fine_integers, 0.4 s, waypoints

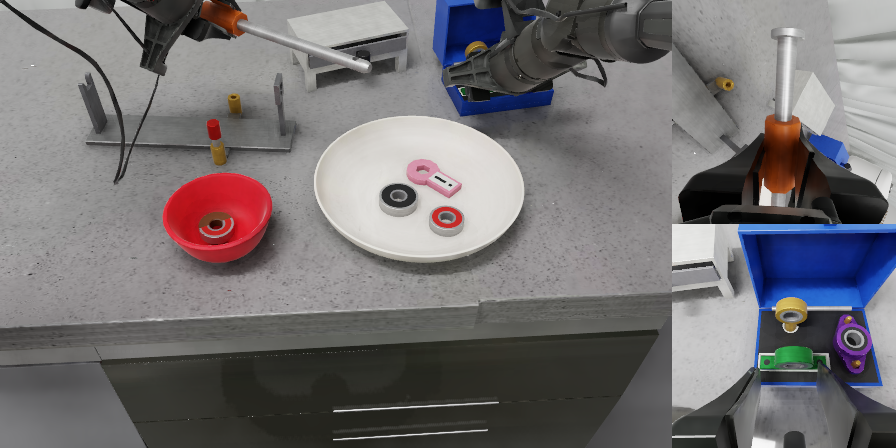R 511 -239 48, 69 12 -72, 16 -99 -1, 47. L 501 69 149, 56 -43 -70, 56 -42 71, 24. Camera -133 -34 480, 69 -1 -72, -4 -100 -2
51087,-23923,4825,-28396,-2318,-11554,4729,50095,6916,14931,21459,10628,4397,2386

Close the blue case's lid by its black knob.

53949,-25635,13322,-26545,-1932,-15414,5038,50111,6924,14944,21457,10624,4411,0
